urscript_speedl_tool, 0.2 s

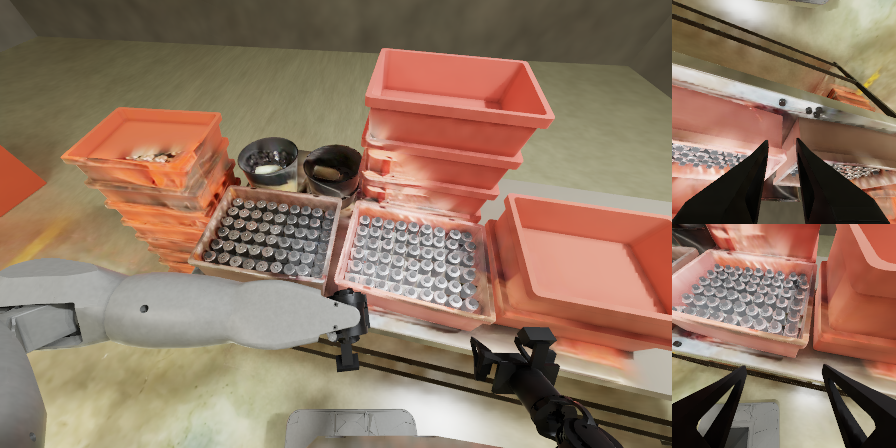R 336 576 124, 2 60 80, 100 -1 -2, 89. L 13 600 196, -2 94 33, -100 1 -9, 33. Base. Camera 743, 0 80 60, 100 0 0

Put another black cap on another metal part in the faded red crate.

speedl(in_tool([0.000, 0.000, 0.000, 0.00, 0.00, 0.00]), a=5) # right
rq_move(2) # right
speedl(in_tool([0.032, 0.001, 0.157, 0.20, 0.15, 0.61]), a=5) # left
rq_move(160) # left
set_base([0.000, 0.000, 0.00])
